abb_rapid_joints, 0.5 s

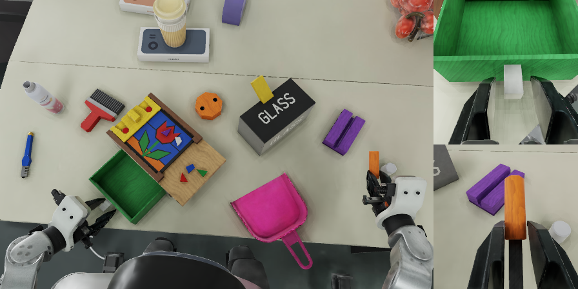R joints 8 -40 -30 -8 33 35 30, 295 -312 78, 90 18 -40, 18 -98 -3, 17. L joints 46 34 27 -28 -23 7 -48, 150 223 36, 68 -47 -56, -56 -83 0, 29. Camera 70 -22 728, 34 6 -94, 16 -99 0
T_ROB_R: MoveAbsJ [7.6,-40.3,-29.7,-8.1,33.5,35.3,30.5], vmax, fine, tool0;
T_ROB_R: g_MoveTo 17.5;
T_ROB_L: MoveAbsJ [46.0,34.3,27.0,-28.1,-22.8,7.5,-48.0], vmax, fine, tool0;
T_ROB_L: g_MoveTo 29.3;

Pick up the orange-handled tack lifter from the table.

T_ROB_R: MoveAbsJ [-6.1,-31.6,-13.7,-23.7,31.7,36.5,18.3], vmax, fine, tool0;
T_ROB_R: g_MoveTo 0.0;
T_ROB_L: MoveAbsJ [48.9,35.3,30.6,-30.3,-25.9,9.0,-48.8], vmax, fine, tool0;
T_ROB_L: g_MoveTo 29.7;
